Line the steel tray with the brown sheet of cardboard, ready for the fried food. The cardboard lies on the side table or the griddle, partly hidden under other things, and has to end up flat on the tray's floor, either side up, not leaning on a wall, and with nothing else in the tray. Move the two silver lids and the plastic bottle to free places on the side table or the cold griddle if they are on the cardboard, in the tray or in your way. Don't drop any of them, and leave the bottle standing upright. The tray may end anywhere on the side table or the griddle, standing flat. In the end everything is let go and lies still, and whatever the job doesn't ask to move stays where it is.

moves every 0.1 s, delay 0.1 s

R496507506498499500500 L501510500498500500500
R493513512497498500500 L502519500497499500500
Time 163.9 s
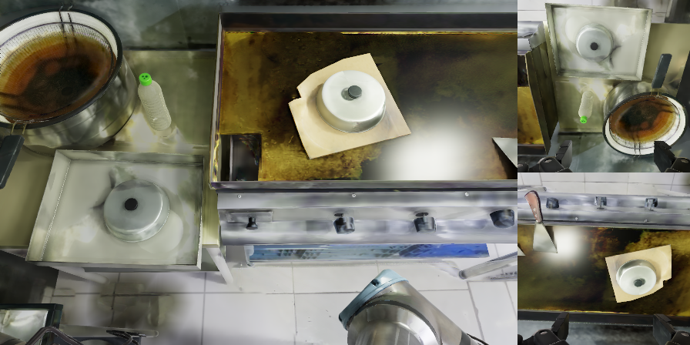C565 R590586326501588548400502498088 L406590326497589545400498497087

R485527525493497499495 L505541500493498499495
R479539536490495499495 L508559501491497498495
R473549546487494498491 L510578501488496498490
R469556552485493498491 L512591501485495498490
R466560555484493498490 L513600501484495498489
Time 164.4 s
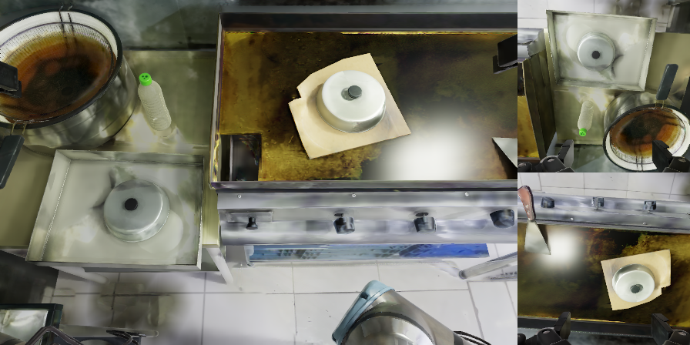C565 R586595334499591541400502494084 L408603326497592539400499494083

R465561557484493498492 L514605501483494498491
R464561558484492498491 L514608500483494497490
R464562558484492498492 L514609500482494497492
R464562559484492498491 L514609499482494497490
R464563559484492498492 L513609499482494497491
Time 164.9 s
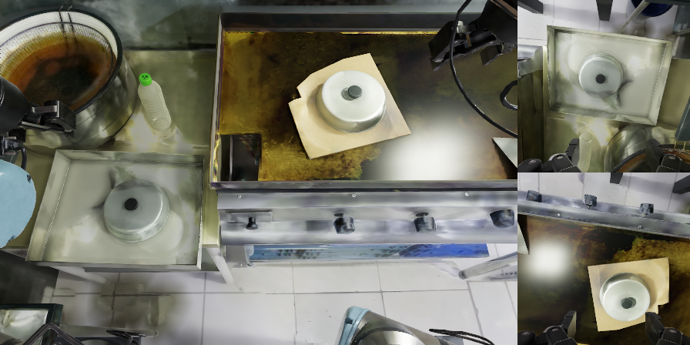C565 R576613350498597525401502486074 L412633327498597522401500489072

R465563558484492498491 L512607499484495498490
R466564557484492498492 L511606499485495498492
R468565553486493498492 L510603499488496498492
R470566550487494498493 L508601498490497499494
R473568544490495498494 L507597498492498499495
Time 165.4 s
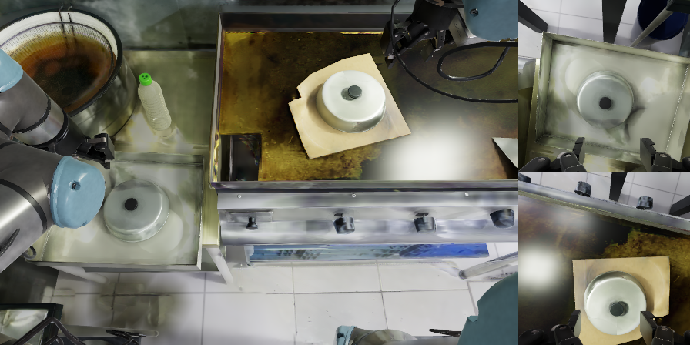C565 R566631367499600509403501478064 L416665327499600506401500484062

R476569539492496499495 L505595498494498499500
R480569533495498499495 L504590498496499499500
R483569529496498499500 L503586498
R487560523 L502571498
R490552518 L501558498
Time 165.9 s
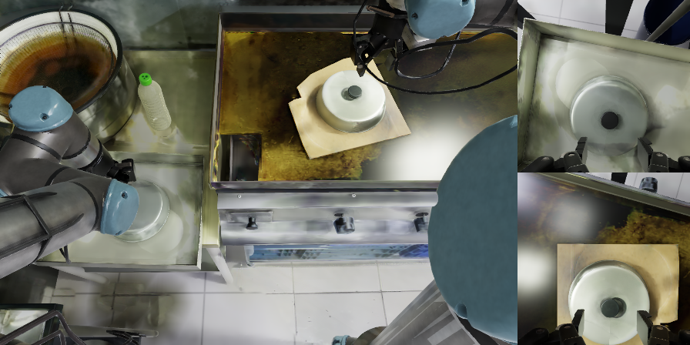C565 R559652379500600501403500474058 L418693327500600500402500482058

R493536512 L501539498
R495523507 L501524498
R497513503 L501513499
R498507501 L501506499
R499503500 L500503499
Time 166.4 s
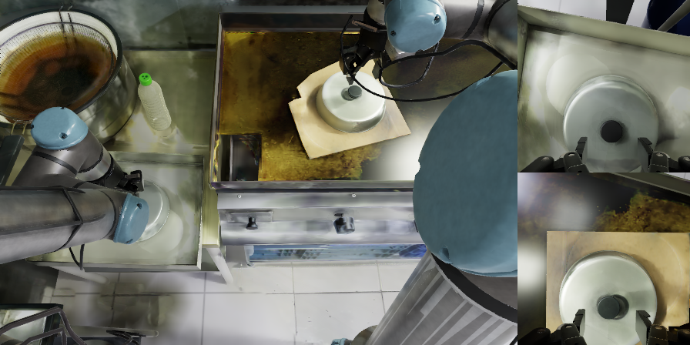C565 R557662382500600500404500473057 L418705327500600500402500482058

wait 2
R501498500
R501498500
R501498500
R501498500
R501498500
R501498501
R501498501
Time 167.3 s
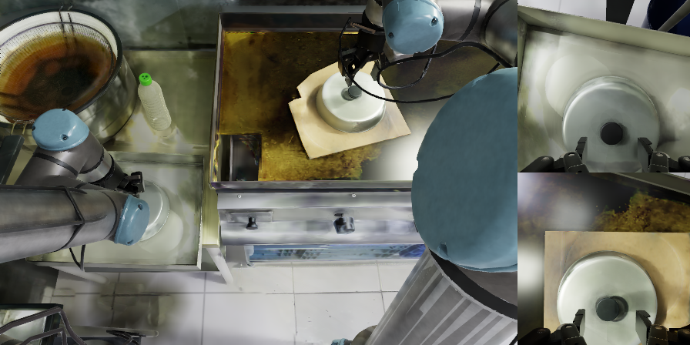C565 R556663382500600499404500473057 L418705327500600499402500482058

hold
hold
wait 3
R499511501 L500510501
R499521502 L500521501
R498531503 L499531500501500501495
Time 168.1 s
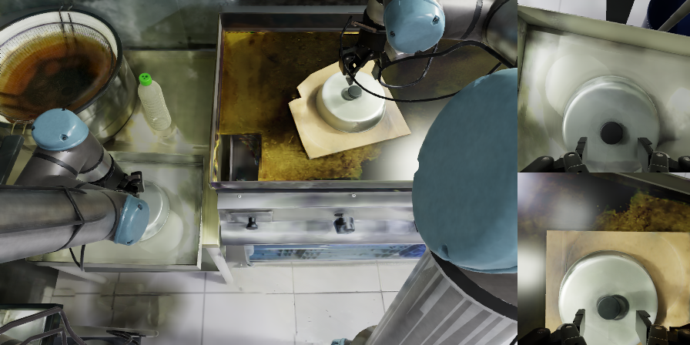C565 R557663383500600500404500473057 L418706327500600500402500482058

R498539502 L499537500500500501495
R498539501500501501493 L499537499500500501492
R498537500500501501493 L499535499500500501492
R498528499500501501493 L500526498500500500495
R499520499 L500518498
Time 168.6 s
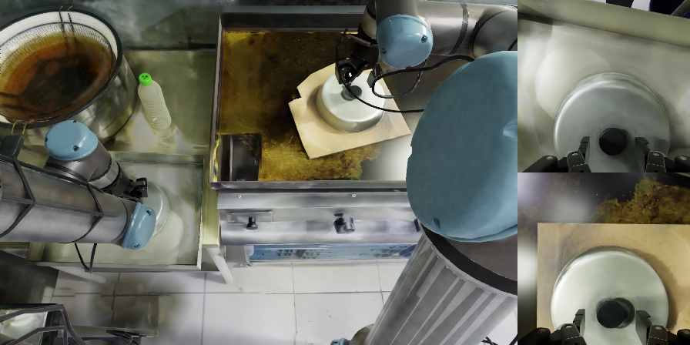C565 R557672384500600500404500474055 L418715327500600500402500482052

R500513499500500500460 L500511498500500500460
R500508499500500500460 L500506498500500500460
R500505499499500500460 L500503499500500500460
R500503498499500500460 L500501499500500500460
R501495499499500500461 L500491500499500500460
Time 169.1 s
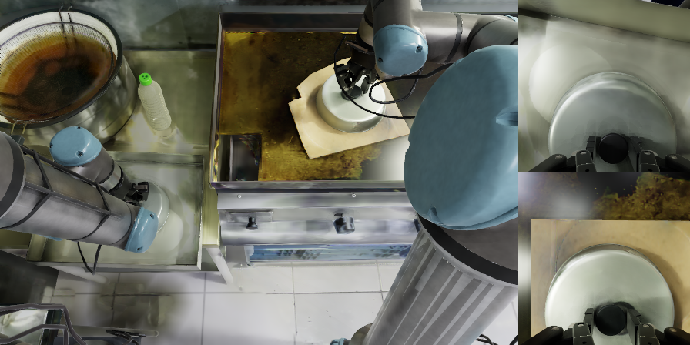C565 R556676384500600501403500474036 L418719327500600501402500482036

R502488499499500500467 L500481500499500500467
R507481501499500500467 L501467502499500500467
R513475504500500500467 L502455505500500500467
R522475508 L503446508
R531479511 L504440510
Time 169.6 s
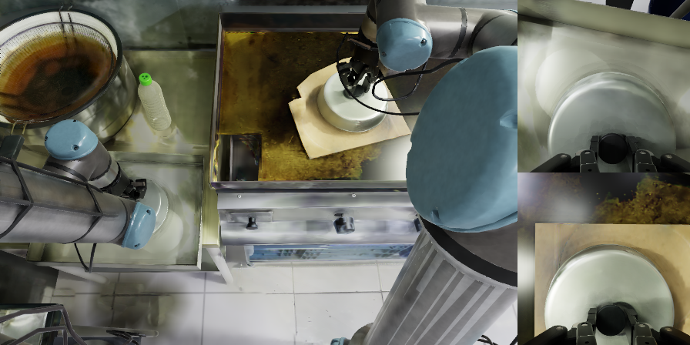C565 R558673383500600499403499474033 L418712327500600500402500482033

R537483512 L505437513
R541486514 L505437514
R538488512 L505445513
R533491511 L504454511
R523494508 L503468508
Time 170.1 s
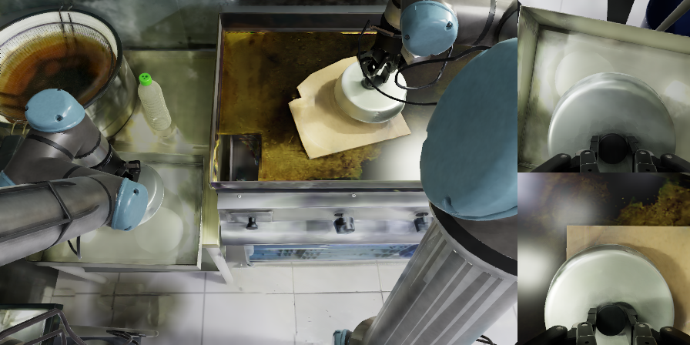C565 R568669387500600500403500474033 L419695331500600500402500482033

R515496505 L502480506
R508497503 L501488504
R504497502 L500493502
R502498502 L500496502
R501498501 L500497501
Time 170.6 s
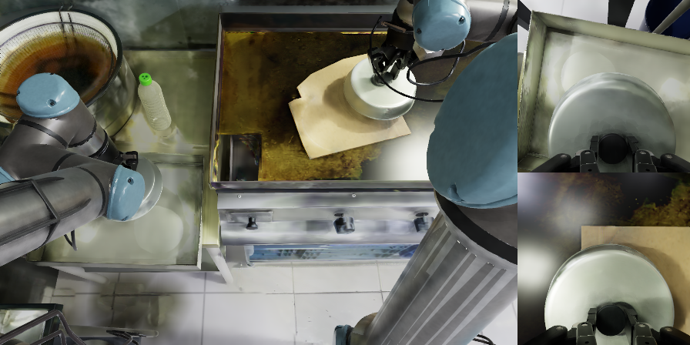C565 R573668388500600500403500474033 L420689332500600500402500482033

R501498501 L500498501
hold
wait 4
R509500503 L503492508
R518500506 L506483516
R535500511 L511466533
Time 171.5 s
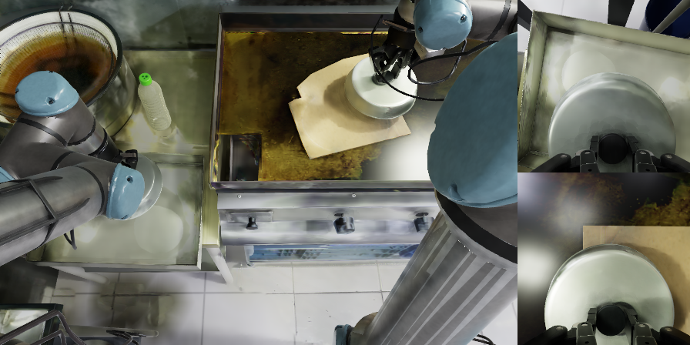C565 R573667388500600500403500474033 L420688333500600500402500482033

R550501516 L516452547
R562502519 L520441562
R570502521 L523435573
R575502523 L524439583
R577502523 L525444590
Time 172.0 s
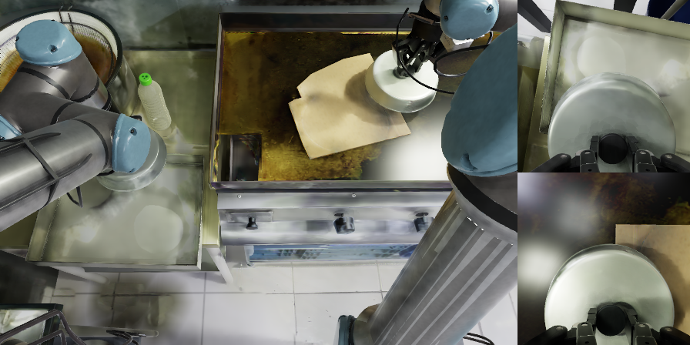C565 R588667393500600500403500474033 L424674348500600500402500482033

R576504523 L524457598
R575507522 L522467603
R563517519 L521480607
R553526515 L520489610
R538530510 L519495611
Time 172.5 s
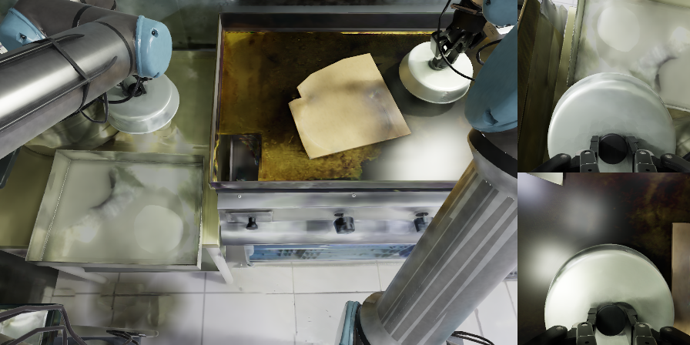C565 R610668400500600500403500474033 L432661377500600500402500482033

R526532507 L519499612
R516525504 L518501612
R509518503 L518502612
R505511502500500500523 L517509609
R502507501500500500523 L517516606
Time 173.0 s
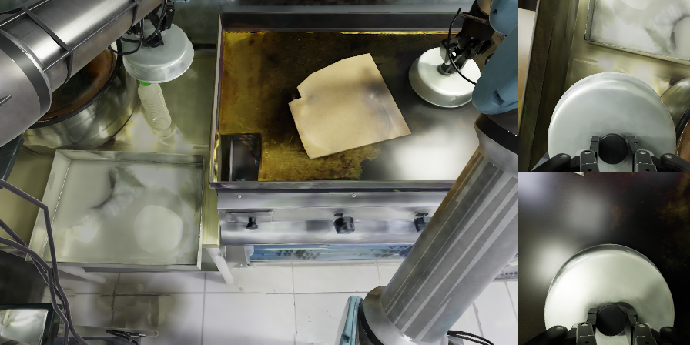C565 R618676402500600500403500474033 L438660411500600500402500482033

R501504500500500500523 L513539581
R501503500500500500523 L509561558
R498491498500500500522 L505579534
R496480496500500500506 L502591518
R487468487 L501597509
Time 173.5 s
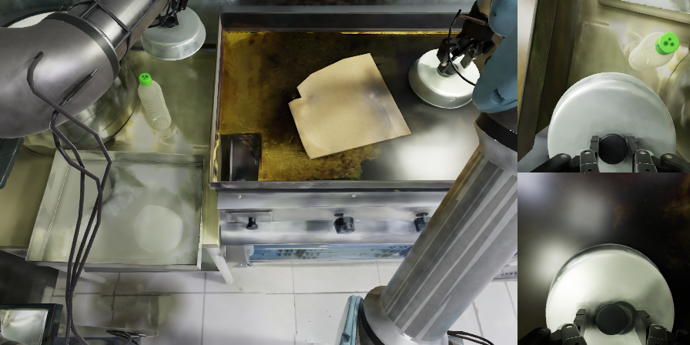C565 R618676402500600500403500474056 L441672434500600500402500482033

R479456479 L500601503
R465463465 L499598500
R453472452 L499594499
R445483443500499500505 L499581499
R440491438500499500505 L498570498
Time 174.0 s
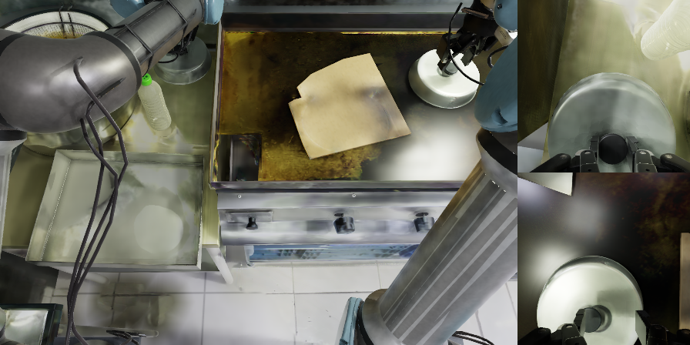C565 R611667395500600500403500474056 L442700436500600500402500482033

R437495435500499500507 L498558498
R436497433500500500507 L499549498
R435498433500500500506 L499535498
R435499432 L499524498
R435501433500500500505 L499515498500500500523
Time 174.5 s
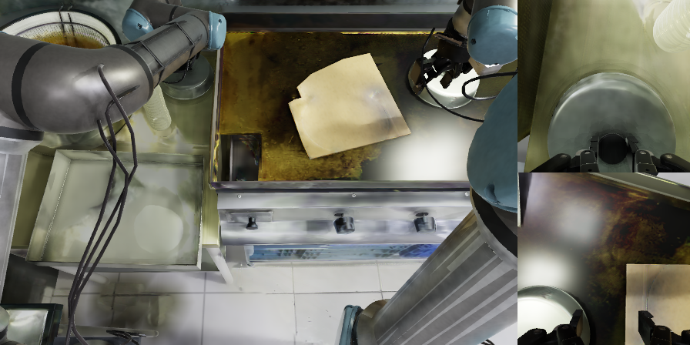C565 R591665374500600500404500473063 L442717436500600500402500482033

R436504434 L499509498500500500523
R440513440 L499505499500500500523
R444521445 L499502499500500500523
R452530455 L499499500500500500522
R458537462 L500498500500500500507
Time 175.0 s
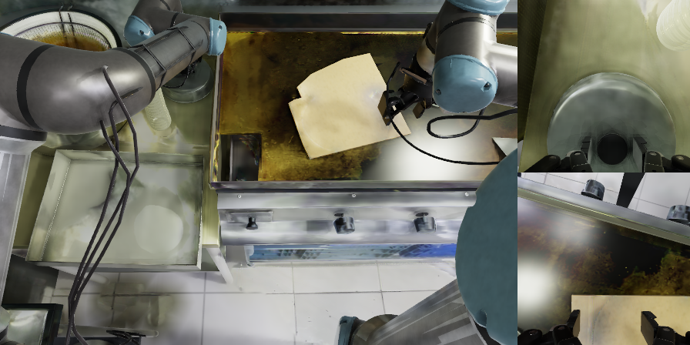C565 R575668358500600500404500473067 L441720435500600500402500482052

R467536471 L500498500
R474534478 L500498500
R482525485 L500498500
R489517490 L500498500
R493510494 L501497501
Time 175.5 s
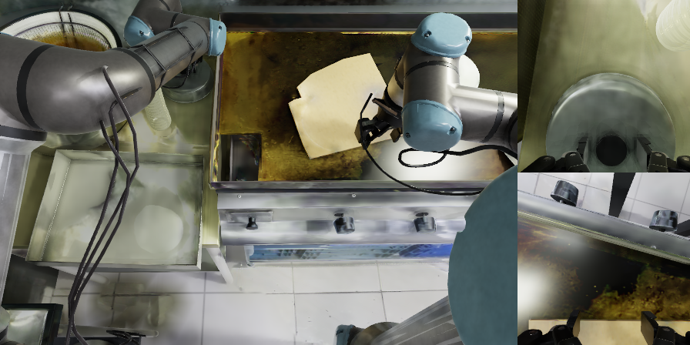C565 R566678350500600500404500473067 L441720435500600500402500482056

R496505497 L501497501
R498502498 L501498501
R498501498
hold
hold
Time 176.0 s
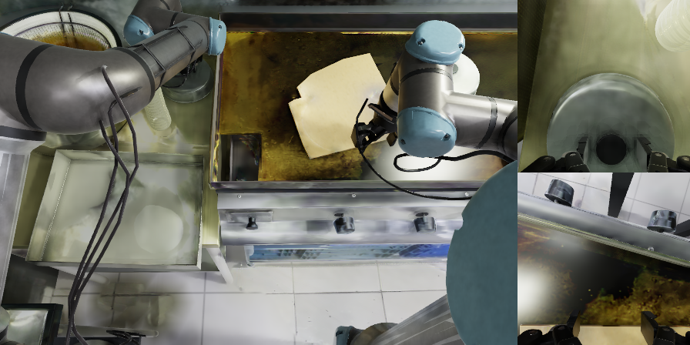C565 R564680349500600500404500473067 L441719435500600500402500482056

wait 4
R500507501 L500488499
R500516501 L500476499
R499524501500499500500 L500455498
R499530501 L500437497
R499529502 L500420495499499500500
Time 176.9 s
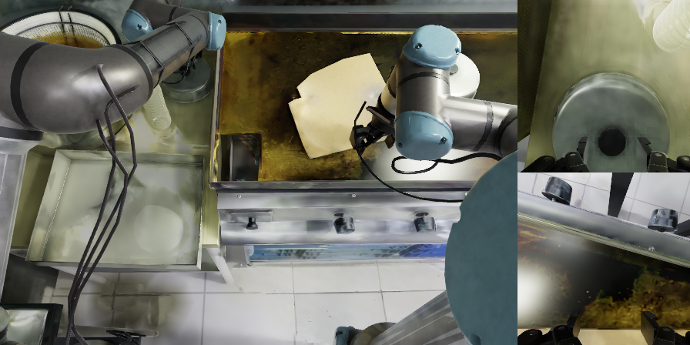C565 R564682349500600500404500473067 L442714436500600501402500482056

R499527502 L501407493
R499519501 L501397493499498500500
R499513501 L502390493
R498508507 L509390487500497498494
R496505514 L516391481501497495494
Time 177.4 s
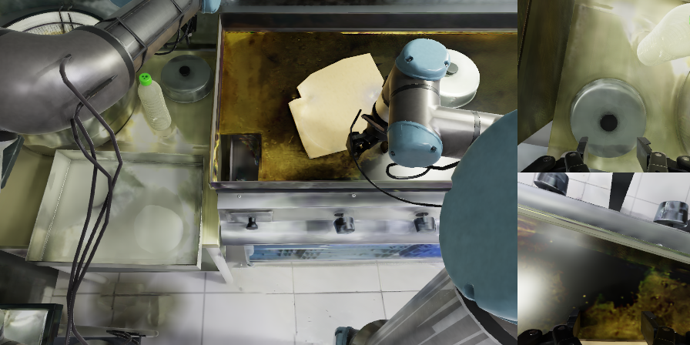C565 R564689349500600500404500473067 L442686434500600500402500481056

R494503523 L534406467503497489492
R492501531 L550420455504497483490
R490501535 L564440442505497478494
R489501538 L575454435506497474500
R489501540 L580464430506497472500
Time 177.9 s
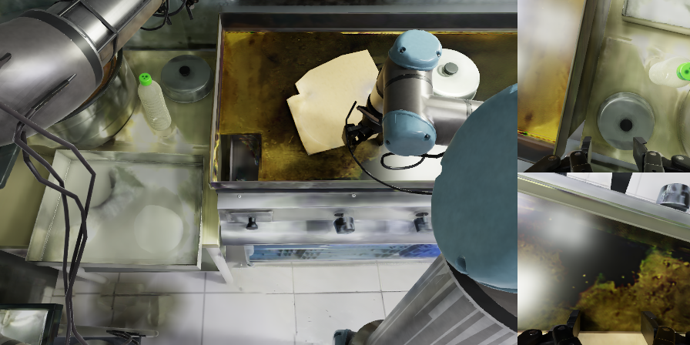C565 R562690356500600500404500472067 L453659424512599503403513478048

R488501540 L583469427507497471500
R489501538 L583476426505497468500
R490501535 L583482425504496466500
R493501525 L579493425500495462500
R495501517 L576502425497494458500
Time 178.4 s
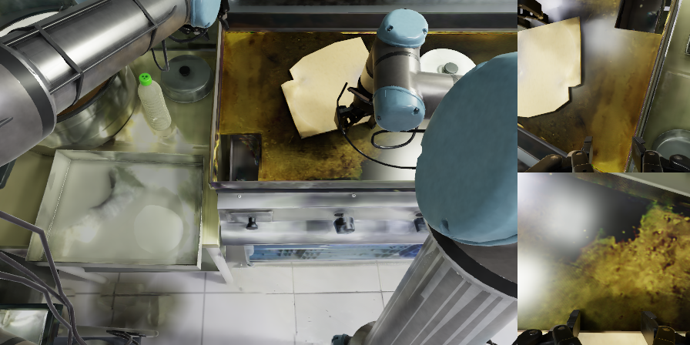C565 R559690367500600500404500472067 L478650404542590511413543476046

R497501509 L569512428494494455500
R499501505 L563519431491493452500
R499501503 L551520441491495458500
R500501502 L539521450491496465500
L525515464493498476500
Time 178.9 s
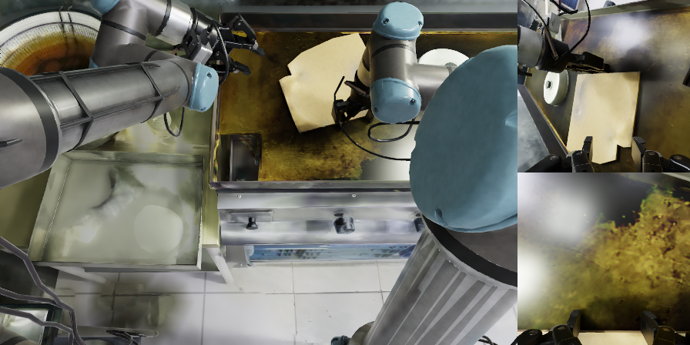C565 R558690370500600500404500472067 L499653385577563512443575467046

L514511476496499485500
L507507486497500492500
L503505492499500496500
L501503496
L500503497
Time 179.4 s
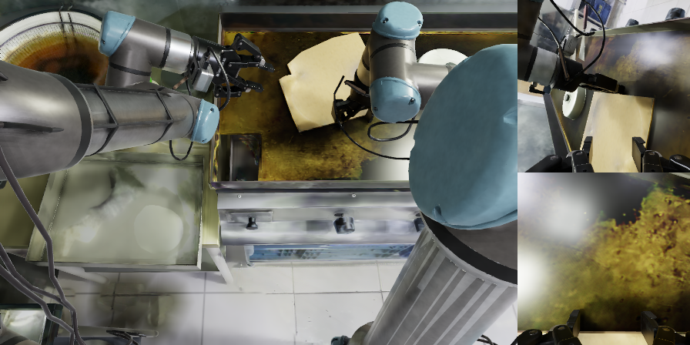C565 R558690370500600500404500472067 L504656378586550510457582464046

L500502498
L500502499
hold
hold
hold
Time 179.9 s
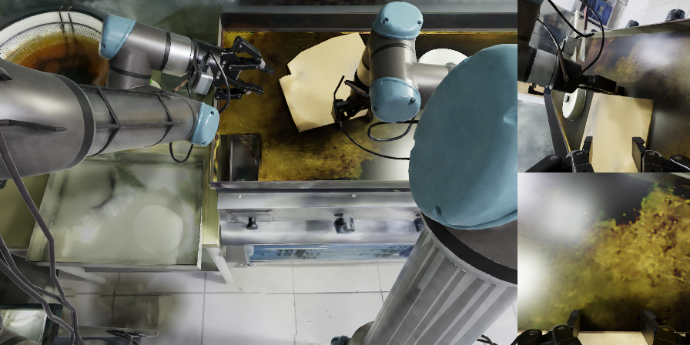C565 R558690370500600500404500472067 L504657377586549510457583463046

hold
R499500501
R499500503
R498500505
R498500507
R498500507
R498500507
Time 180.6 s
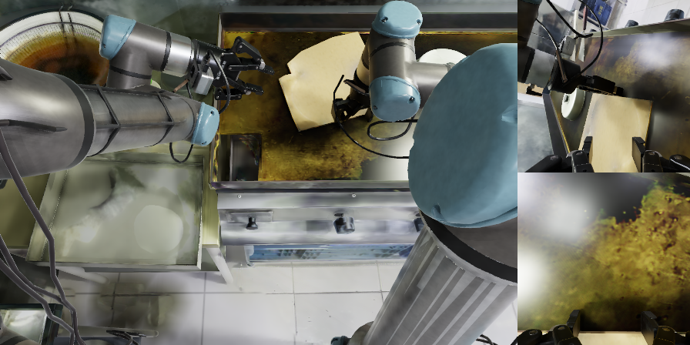C565 R557690371500600500404500472067 L504657377586550510457582463046

R498500505
R498500504
R499500503
R499500502
hold
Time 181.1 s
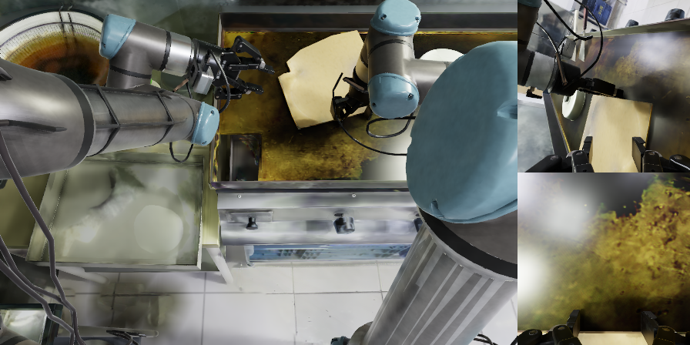C565 R557690373500600500404500472067 L504657377586549510457583463046

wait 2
R499500501
R499500502
R499500502
R499500503
R499500503
R499500503
R499500503
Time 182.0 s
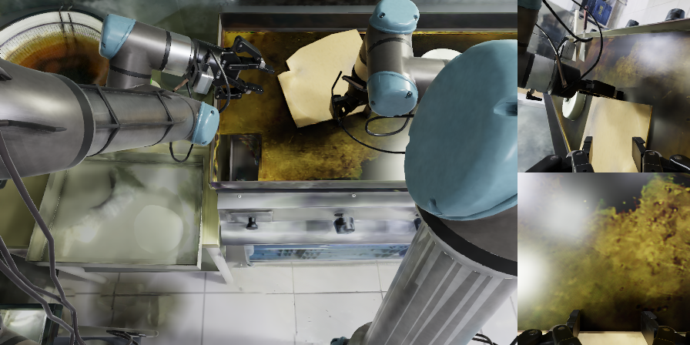C565 R557690373500600500404500472067 L504657377586549510457583463046

R499500503
R499500503
R499500503
R500500500
hold
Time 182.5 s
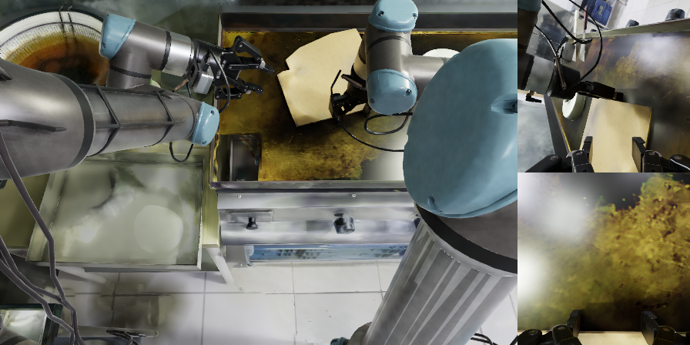C565 R556690374500600500404500473067 L504657377586549510457583463046

R500499499
R500499498
R500498498
R501497497
R501497497
R501497498
R501498498
R501499499
hold
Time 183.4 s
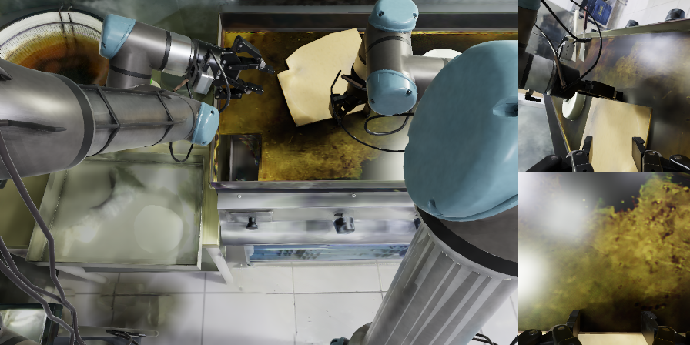C565 R556689374500600500404500472067 L504657377586549510457583463046

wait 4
R499500502
R499500503
R498500504
R498500504
R498501503
R498501502
hold
hold
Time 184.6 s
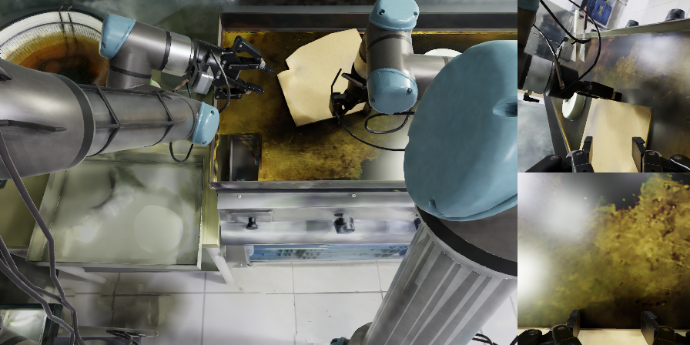C565 R556689375500600500404500472067 L504657377586549510457583463046

hold
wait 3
R501495497
R502490495
R503491491
R504494487
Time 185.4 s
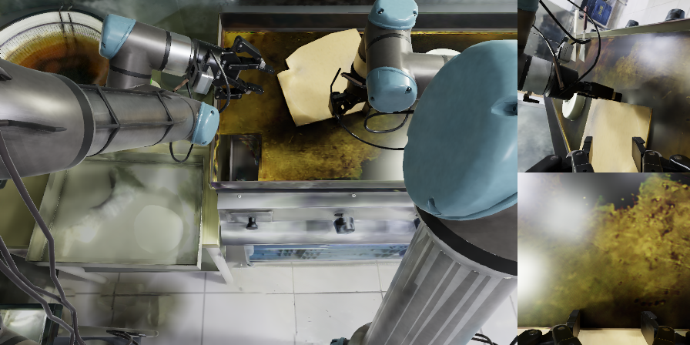C565 R556688374500600500404500472067 L504657377586549510457583463046

R504501488
R503508491
R502508495
R502506497
R502504498
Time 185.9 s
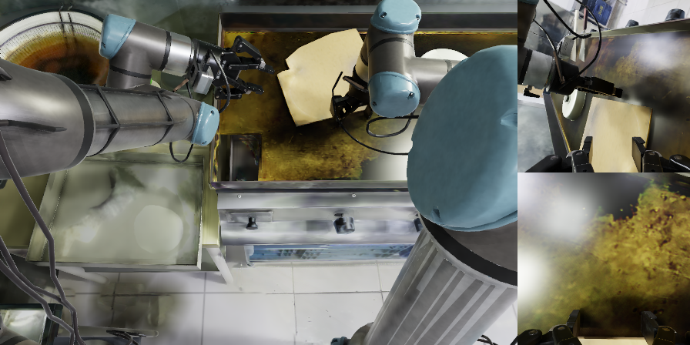C565 R557688372500600500404500472067 L504657377586549510457583463046

R502503498
R501501499
R501501499
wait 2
R500501500
R500502502
R499502504
R498501506
R498500508
